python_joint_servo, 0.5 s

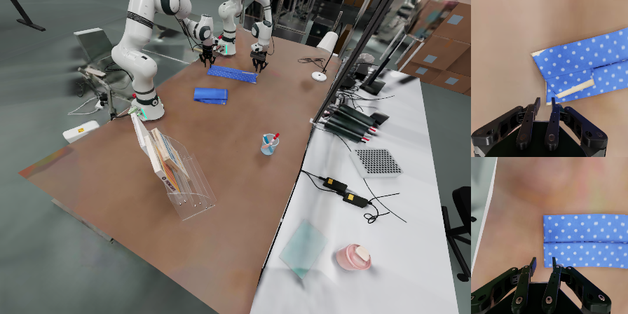R joints 87 34 2 -104 0 138 -21, 23 120 55, 0 0 -100, 94 33 0, 40. L joints -8 12 -18 -146 10 156 55, 404 319 51, 0 0 -100, -100 2 0, 27. Camera 857 -1154 869, -20 55 -81, 89 45 9
right.servo_j([1.510, 0.599, 0.029, -1.815, 0.004, 2.417, -0.369])
right.gripper.move(0.040)
left.servo_j([-0.145, 0.212, -0.321, -2.547, 0.183, 2.725, 0.965])
left.gripper.move(0.027)

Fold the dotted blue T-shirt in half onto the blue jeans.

right.servo_j([1.512, 0.664, 0.028, -1.792, 0.002, 2.459, -0.366])
left.servo_j([-0.175, 0.291, -0.276, -2.541, 0.254, 2.794, 0.921])
